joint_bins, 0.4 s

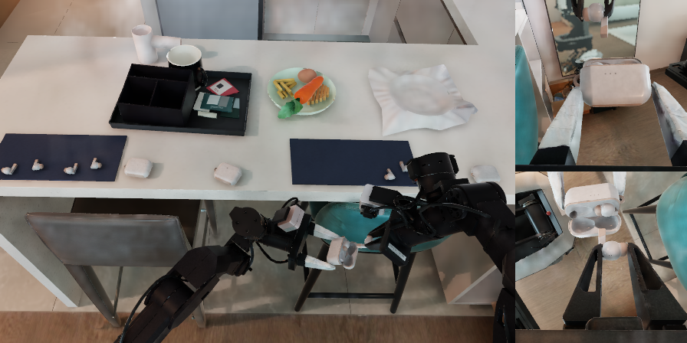R joints 9 119 -104 61 26 -54, 367 -198 85, 18 46 -87, 92 -38 -1, 23. L joints -36 169 -109 -80 -69 -22, 371 -136 23, -29 -95 9, -96 29 -1, 59. Camera 5 15 751, 61 2 -79, 6 -100 2

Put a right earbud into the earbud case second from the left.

136 127 133 128 123 125 0 128 128 128 128 128 128 48
